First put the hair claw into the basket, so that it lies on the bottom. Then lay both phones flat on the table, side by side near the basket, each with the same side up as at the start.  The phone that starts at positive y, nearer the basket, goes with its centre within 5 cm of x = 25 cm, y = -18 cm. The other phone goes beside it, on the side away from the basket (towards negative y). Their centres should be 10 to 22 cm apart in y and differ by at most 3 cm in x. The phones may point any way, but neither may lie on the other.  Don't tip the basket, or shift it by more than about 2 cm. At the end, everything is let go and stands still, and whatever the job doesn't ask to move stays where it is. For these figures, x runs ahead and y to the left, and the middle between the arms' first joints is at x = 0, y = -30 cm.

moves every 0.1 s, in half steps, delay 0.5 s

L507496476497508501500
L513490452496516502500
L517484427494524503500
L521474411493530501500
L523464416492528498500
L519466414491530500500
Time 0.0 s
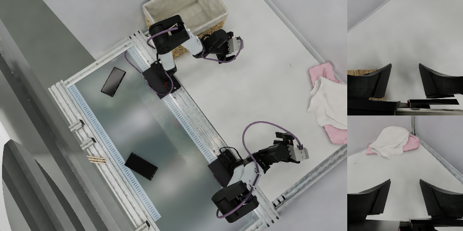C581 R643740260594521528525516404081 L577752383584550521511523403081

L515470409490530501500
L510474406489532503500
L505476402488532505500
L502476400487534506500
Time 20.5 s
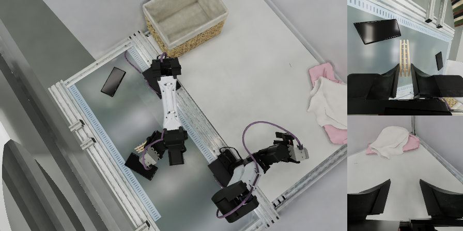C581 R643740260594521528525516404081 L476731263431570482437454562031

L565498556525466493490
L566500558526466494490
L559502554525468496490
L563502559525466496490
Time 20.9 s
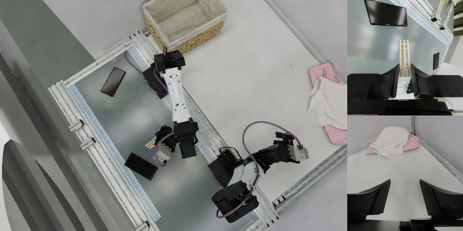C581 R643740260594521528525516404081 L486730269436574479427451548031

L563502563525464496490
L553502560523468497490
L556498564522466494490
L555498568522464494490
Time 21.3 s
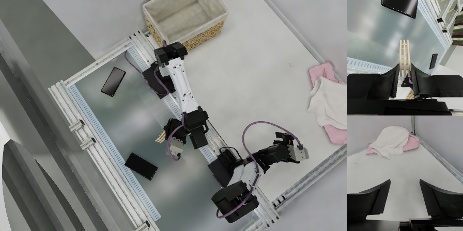C581 R643740260594521528525516404081 L496728276443578474419450530031

L547502559521468496490
L550502565521466496490
L549502567523464497490
L541504558519470499490
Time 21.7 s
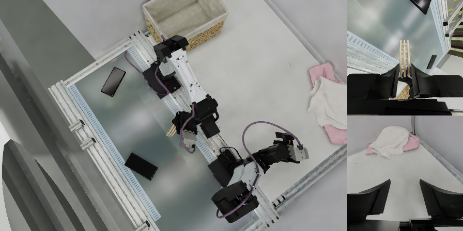C581 R643740260594521528525516404081 L505726284450581470413452513031

L542500563518468497490
L542500568518466497490
L537502565518468497490
L542498572517466494490
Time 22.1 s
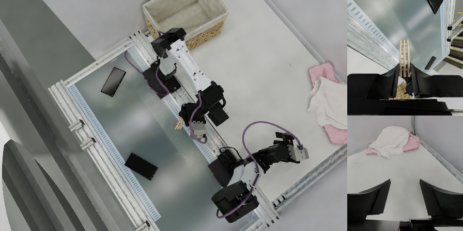C581 R643740260594521528525516404081 L513724293459585467411455494031

L542498575517464494490
L537500569516468496490
L536500574517464494490
L534500577516464493490
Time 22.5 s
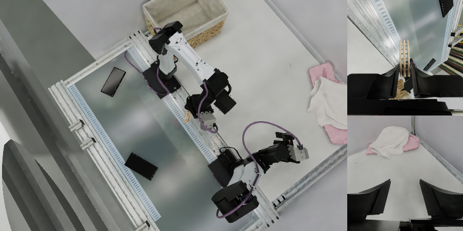C581 R643740260594521528525516404081 L521722303470588464412460475031

L530500568515468495490
L534498574514466492490
L533496576515464490490
L530500565513470494490
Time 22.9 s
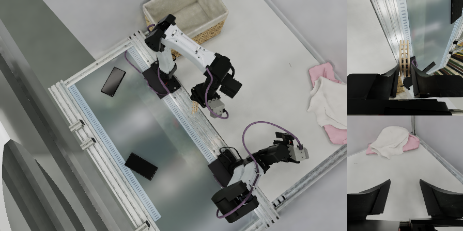C581 R643740260594521528525516404081 L526720313481591464416466458031

L530496572515468490490
L529496574513466489490
L525498565512470491490
L527494573513468489490
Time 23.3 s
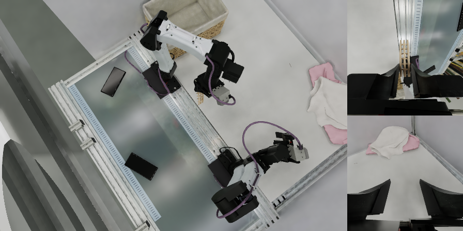C581 R643740260594521528525516404081 L530718322493593464422473444031

L528492576512468486490
L527498566512472491490
L528492571513470485490
L531488575515470481490
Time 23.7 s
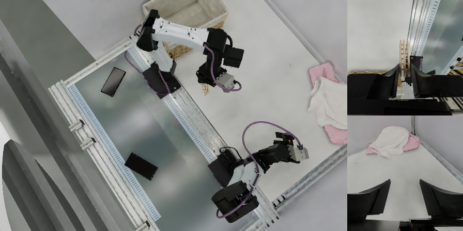C581 R643740260594521528525516404081 L534716334509594468433482428031

L530492565512474484490
L534488574514472480490
L535486580515472478490
L537490569513476482490
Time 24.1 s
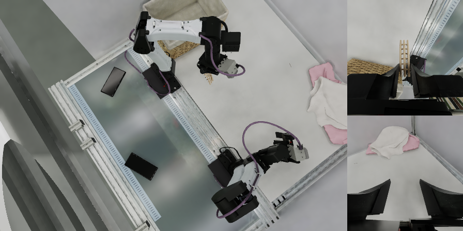C581 R643740260594521528525516404081 L536714342518595474444488418031

L534484577516474479490
L534480582518472476490
L534482574516476479490
L531478582518474476490
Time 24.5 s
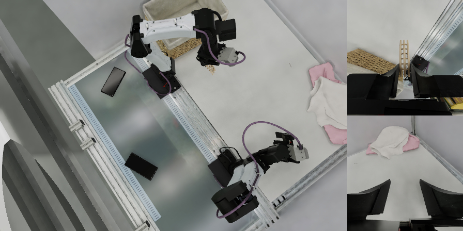C581 R643740260594521528525516404081 L537711352530594482458496410031

L531476587518474476490
L530480577516478479490
L527478582519476479490
L525476586519476479490
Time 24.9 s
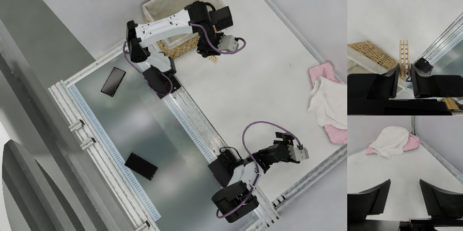C581 R643740260594521528525516404081 L538708363542590494474505404031

L521472600520470477490
L517472607521468475490
L516474606523470476490
L513474606523472476490
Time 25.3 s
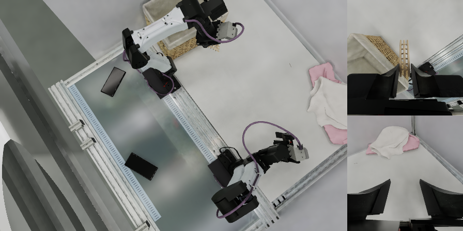C581 R643740260594521528525516404081 L538705371550587504487512402031

L510478607520474477490
L508482608519474479490
L505492609516476479490
L503500608515478481490
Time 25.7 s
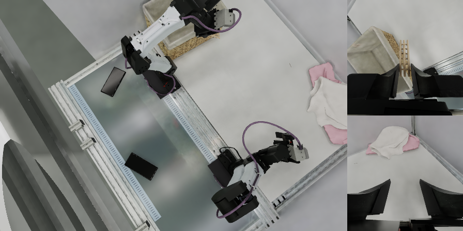C581 R643740260594521528525516404081 L536702383556581520507520402031

L499510610512480484490
L498520609511482485490
L507516589509490489490
L505530584504492489490
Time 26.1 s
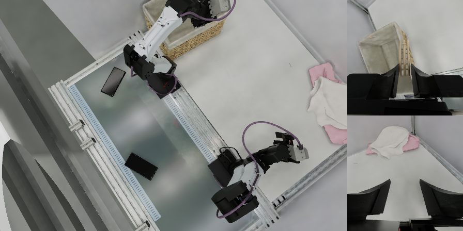C581 R643740260594521528525516404081 L532701397556574537528525407031

L501536583501492489490
L497540581501492489490
L495554578496492491490
L498562572495496488490
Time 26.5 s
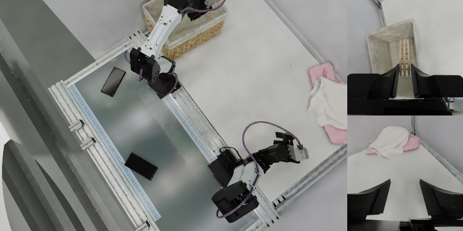C581 R643740260594521528525516404081 L528704407554571545540525412031

L496570571494496487490
L502552561497498489490
L506556554495500488490
L508560551496502486490
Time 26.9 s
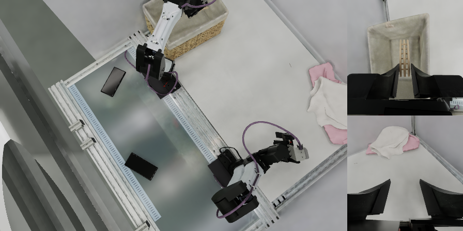C581 R643740260594521528525516404081 L525712415553571546547520414031

L502576549493502484490
L500592544489502487490
L503592539492502486490
L510570535498504487490
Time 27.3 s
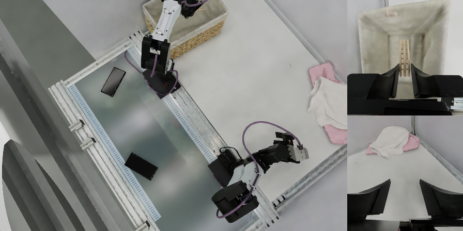C581 R643740260594521528525516404081 L522721420554572543551513415031

L509564533501504489490
L509556533504504489490
L508556530505504491490
L508554526504504493490
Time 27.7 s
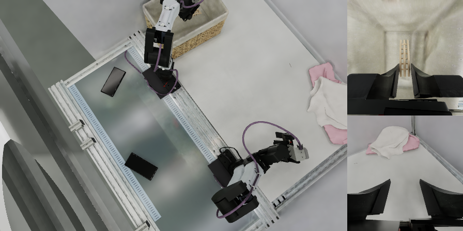C581 R643740260594521528525516404081 L521733422555574538554503416031

L509546524504504493490
L509536524507504492490
L508532523506504494490
L506526522506504494490
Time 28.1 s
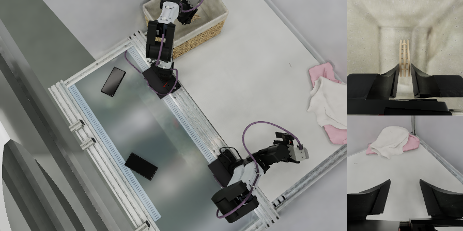C581 R643740260594521528525516404081 L520743423557574536554499416031

L505524519505504496490
L506526517503504495490
L505530515503502495490
L505532515
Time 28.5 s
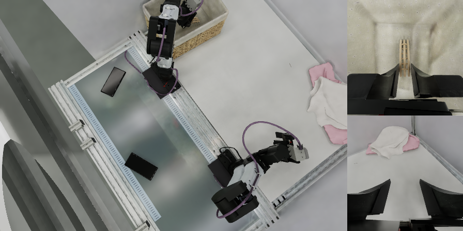C581 R643740260594521528525516404081 L521748423558573536554499416031

L504526514
L504518516
L505514515
L504514514
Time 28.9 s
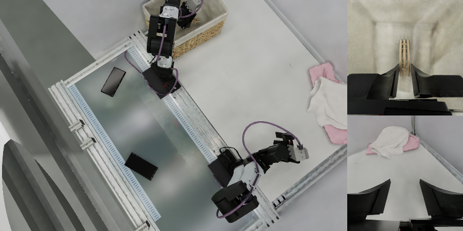C581 R643740260594521528525516404081 L521750423559573536553499415031

L505514512
L505514512
L505514512
L505516512
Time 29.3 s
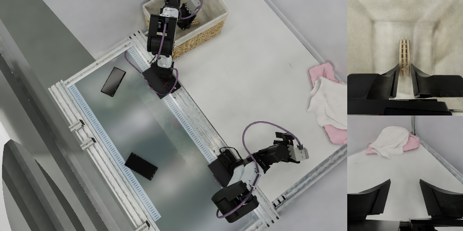C581 R643740260594521528525516404081 L521751423559572537553500415031

L505516512
L503514511
L501512505
L501512505
L501512505
L501512505
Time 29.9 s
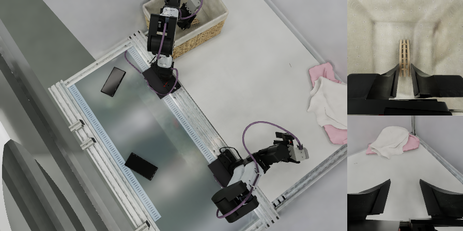C581 R643740260594521528525516404081 L521752424560571537553500415031

L500512504
L501512505
L500510504
L499510502
L499510502
L499510502
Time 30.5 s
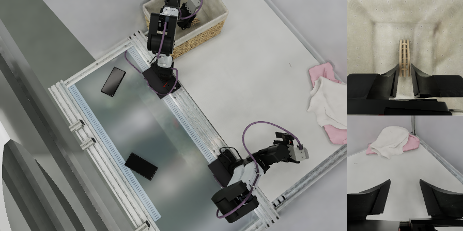C581 R643740260594521528525516404081 L521752424560571537553500415031

L499510502
L499510502
L499510502
L498508499
L498508499
L498506496
L498506496
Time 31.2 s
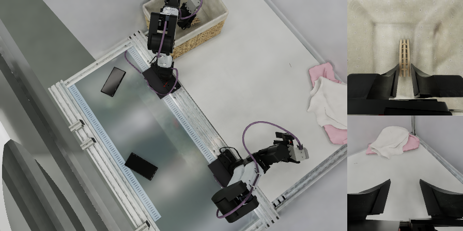C581 R643740260594521528525516404081 L521752425561570537553500415031

L498506496
L498506496
R488504525497488505500 L498506496498500503526
R476508551493476512500 L498506496498500503526
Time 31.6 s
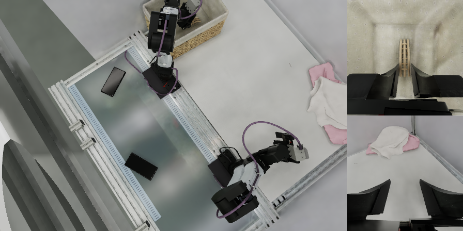C581 R643740260594521528525516404081 L522752425561570537553499415031

R463510573490466517500 L498504496498500503524
R456506585487460518500 L498502496
R450506584487460518500 L497488498
R445512577485462522500 L496476500
R439512571484462521500 L493454501499498502500
R435510569484462521500 L490428506502496501500
R431508564484462521500 L481400510505490499526
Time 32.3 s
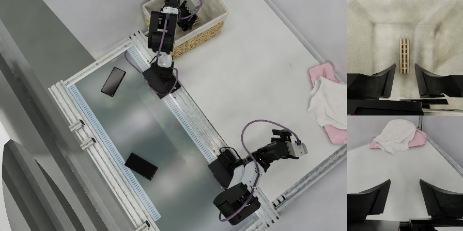C581 R638741270587528541539514409081 L522753425561570537553499415055

R427510560482464520500 L474388506506484494526
R447508541487474515500 L479414497503486495519
R448506535487476515500 L470422488498478492500
R448504530488478514500 L465426480494474490500
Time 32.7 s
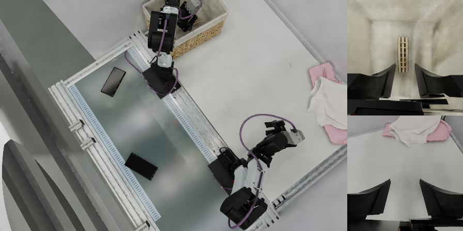C581 R630742280576536554553512416081 L521751424561572535553496415055

R446500534488476514500 L460420482495470488500
R437498538488472514500 L452408484499464486500
R435500534485472514500 L449408480499462486500
R440500528486476513500 L457426478496466486500
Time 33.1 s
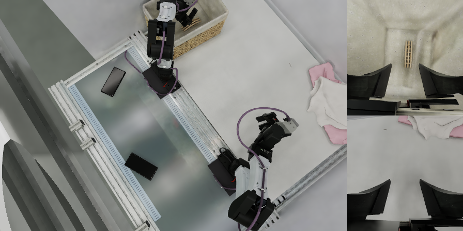C581 R621744288564546562565511425081 L517739426559569542559500419080

R432498526484474512500 L454428472495462485500
R427500523481472512500 L453430466495458485500
R439498518484476512500 L462440469495466488500
R433500517483474513500 L459438467497462489500
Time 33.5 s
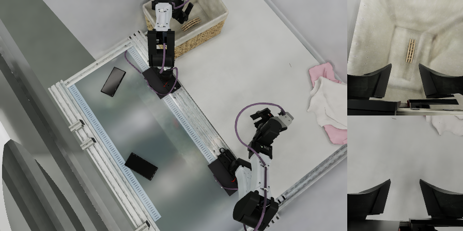C581 R613744293553552567574510433081 L509729425554566552572497430080

R426500513480472514500 L454438464497458489500
R405500513476466514500 L441440457495448488500
R399498511474464513500 L435438452497442489500
R398500502472464512500 L439446449496440491500
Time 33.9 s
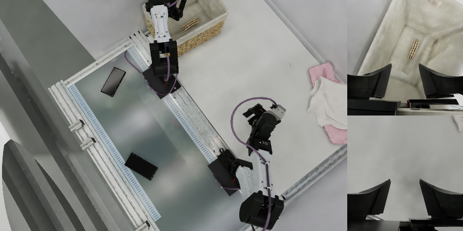C581 R603744297540559570582509444081 L501721422546564561584491446080

R401504492470466513500 L440456447493440492500
R403504484468466512500 L443468447492440491500
R403502479466468511500 L443474447490440490500
R403502472466468508500 L446480446488440489500
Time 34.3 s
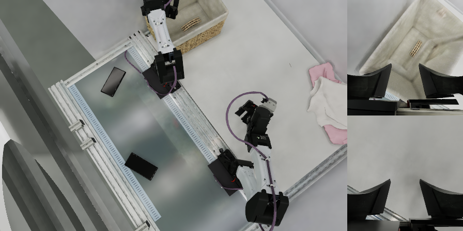C581 R591743300526567569590509457081 L493714417536563569593486465080

R404502466466468508500 L449484448487440490500
R406502458464468507500 L451488449487440490500
R409500453462468506500 L453492450485440489500
R411498447461468503500 L453496450486440488500
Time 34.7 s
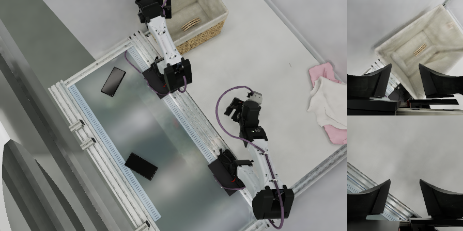C581 R576744300510576564596509474081 L484710411518563575598481492080

R413498443462468502500 L453498450486440488500
R418498435462470499500 L455502449485442487500
R421496432462470499500 L457502450485442487500
R424494427461470496500 L459504451485442487500
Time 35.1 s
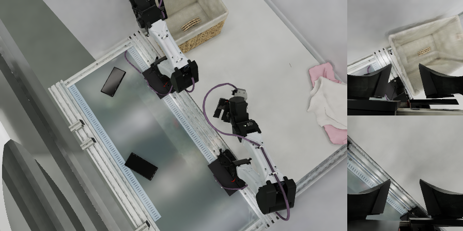C581 R559743297496586551599509492081 L476710404500568573594475524080

R428492424461470496500 L458506453483442486500
R434490418461470492500 L458508453483442486500
R437490416459472491500 L458510453481442485500
R442488412461472487500 L457512455481442485500
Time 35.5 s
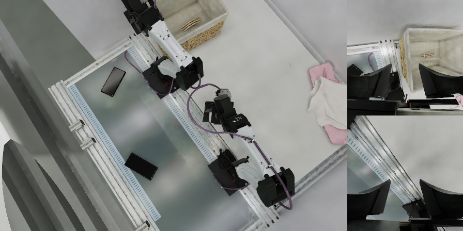C581 R547743291489592538599509507081 L470712399488573567583471547080

R445488411461472487500 L457512455483442486500
R450486407462472485500 L457512455484442484500
R453484409463472484500 L457512455484442484500
R455484410466474483500 L455512454484444484500
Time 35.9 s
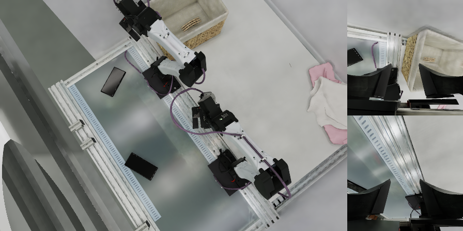C581 R535742283485596522597510523081 L465714393478580557565469569080

R455484410469474482500 L457512455486444485500
R457484411471474481500 L455512454485444487500
R456484415472474480500 L455514454485444487500
R457486422476474482500 L452516454486442485500
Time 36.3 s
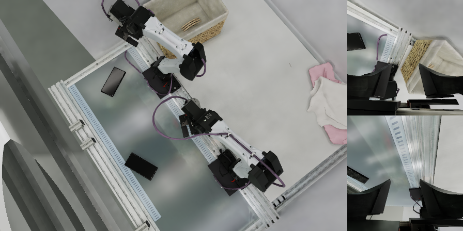C581 R524741272487599507592509537081 L458719388474586543541469586080

R458488428479474481500 L452518452487442486500
R459492431482476483500 L448516450488442489500
R457494434486476485500 L445516450490442490500
R456498440489478487500 L443516451491442492500
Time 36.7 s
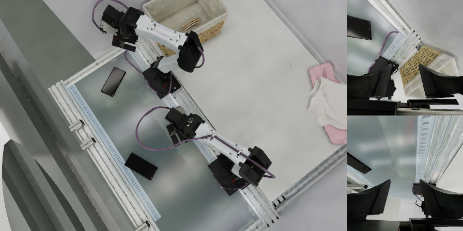C581 R513739262492600496586509551081 L452723383475592531515472595080

R454502444490478490500 L439518449492442493500
R452506447493480492500 L438518446491442495500
R450508451495480493500 L438520444493442496500
R447512451496480495500 L437524441493442496500
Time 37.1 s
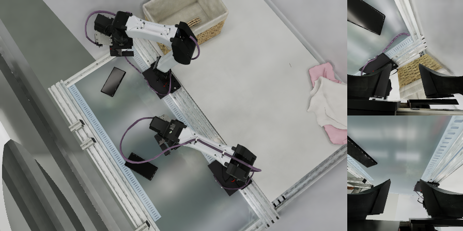C581 R503739254496599490578509562081 L446728377480596520485477596080

R445514455498480496500 L434526437495440497500
R445518459498480499500 L436530431495440497500
R443520463500480500500 L437532429498442496500
R465512473499484497500 L452518447496458500500
